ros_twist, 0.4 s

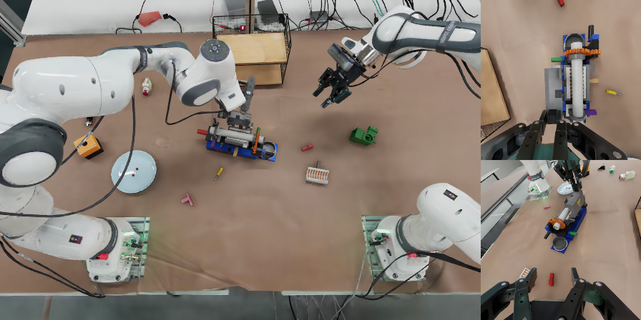R 464 -241 220, -38 61 -70, 93 25 -28, 60. L 440 93 199, 11 -3 -99, -97 23 -11, 16. Camera -57 34 1055, 33 2 -94, -1 -100 -2

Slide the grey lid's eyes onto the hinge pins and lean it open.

right_twist: {linear: {x: 0.000, y: 0.000, z: 0.000}, angular: {x: 0.00, y: 0.00, z: 0.00}}
right_gripper: {position: 0.060}
left_twist: {linear: {x: -0.004, y: -0.017, z: 0.000}, angular: {x: 0.00, y: 0.00, z: 0.00}}
left_gripper: {position: 0.000}
